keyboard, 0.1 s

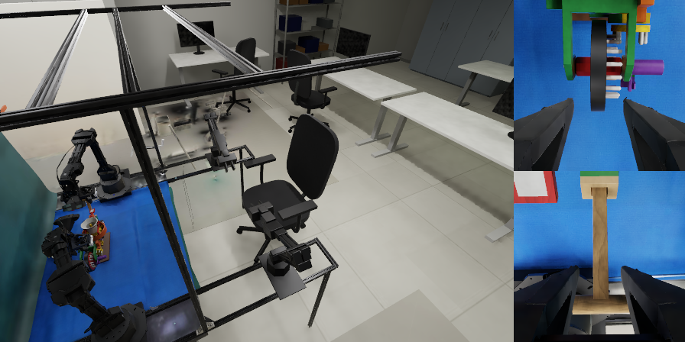R -900 972 921, -10 97 23, -92 0 -39, 29. L -780 982 635, -10 96 24, 92 0 39, 34. Camera 1182, 0 63 77, 100 0 0

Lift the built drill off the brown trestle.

-
